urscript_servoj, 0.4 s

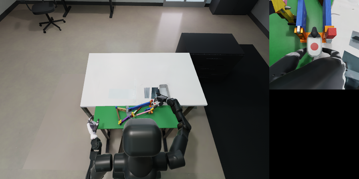R joints -51 -35 35 36 -15 -8 40, 537 -205 41, -17 49 -86, 95 31 -1, 33, tips 2 88 168, 2 140 186, -10 96 122, -27 101 119, -48 106 117. L joints 13 25 3 -25 -37 -5 28, 360 342 168, 77 -49 41, 55 83 -3, 52, tips -5 92 166, -4 159 173, 7 110 114, 24 113 115, 42 111 114. Camera -88 40 1249, 56 -3 -83, -4 -100 1
servoj([-0.8913, -0.6150, 0.6177, 0.6253, -0.2587, -0.1458, 0.7041]) # right
rq_move(164) # right
set_thumb([0.002, 0.088, 0.168]) # right
set_index([0.002, 0.140, 0.186]) # right
set_middle([-0.010, 0.096, 0.122]) # right
set_ring([-0.027, 0.101, 0.119]) # right
set_little([-0.048, 0.106, 0.117]) # right
servoj([0.2314, 0.4400, 0.0458, -0.4370, -0.6449, -0.0816, 0.4885]) # left
rq_move(117) # left
set_thumb([-0.005, 0.092, 0.166]) # left
set_index([-0.004, 0.159, 0.173]) # left
set_middle([0.007, 0.110, 0.114]) # left
set_ring([0.024, 0.113, 0.115]) # left
set_little([0.042, 0.111, 0.114]) # left

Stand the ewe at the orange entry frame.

servoj([-0.8913, -0.6150, 0.6181, 0.6230, -0.2593, -0.1428, 0.7041]) # right
rq_move(124) # right
set_thumb([0.002, 0.085, 0.168]) # right
set_index([0.002, 0.143, 0.186]) # right
rq_move(103) # left
set_index([-0.004, 0.158, 0.173]) # left
